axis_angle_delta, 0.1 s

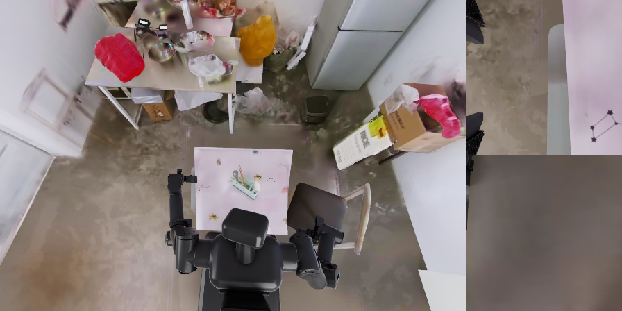R 106 -444 365, -3 16 -99, -43 -89 -13, 82. L 453 465 528, 24 20 -95, -96 -6 -26, 82. Camera 30 36 1889, 43 3 -90, 4 -100 -1

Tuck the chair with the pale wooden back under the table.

right position: 2.9 0.4 0.2; rotation: -0.04 -0.41 -0.91 3.3
left position: 0.0 0.0 0.0; rotation: 0.96 0.22 0.18 0.1
